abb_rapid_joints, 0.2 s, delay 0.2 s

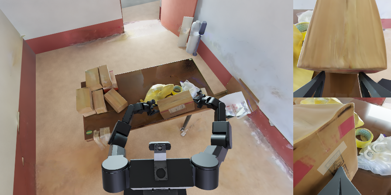R joints -41 34 12 -48 -35 64 35, 576 -322 171, 54 63 -55, 76 -65 -1, 0. L joints 41 -8 -29 53 22 -59 -24, 530 -36 126, 20 -87 -45, -97 -23 1, 54. Camera -107 49 1291, 54 0 -84, -3 -100 -2
T_ROB_R: MoveAbsJ [-41.4,34.2,11.7,-48.0,-35.0,64.2,35.4], vmax, fine, tool0;
T_ROB_R: g_MoveTo 0.0;
T_ROB_L: MoveAbsJ [40.6,-7.9,-29.0,53.2,22.2,-58.5,-24.3], vmax, fine, tool0;
T_ROB_L: g_MoveTo 53.5;

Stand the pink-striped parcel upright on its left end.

T_ROB_R: MoveAbsJ [-48.5,36.4,12.9,-39.6,-33.7,70.6,33.3], vmax, fine, tool0;
T_ROB_L: MoveAbsJ [44.1,-0.7,-31.3,47.3,17.8,-55.5,-20.3], vmax, fine, tool0;
T_ROB_L: g_MoveTo 54.1;
